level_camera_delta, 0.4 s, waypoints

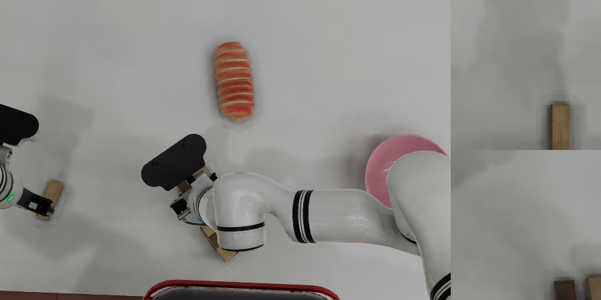R -57 1019 190, -21 94 27, 79 0 61, 27. L -311 990 163, 0 100 0, 94 0 -34, 36. Camera 1061, 0 97 25, 100 0 0

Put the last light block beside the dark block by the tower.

R500489500500500500499 L500500500500500500501
